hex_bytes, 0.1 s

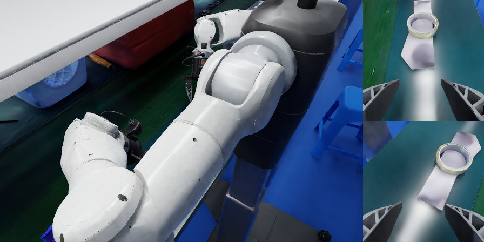R 72 642 778, -4 82 -57, -100 0 7, 59. L -117 632 501, 33 82 47, 83 -1 -56, 60. Camera 724, 0 69 72, 100 0 0

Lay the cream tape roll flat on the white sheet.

done
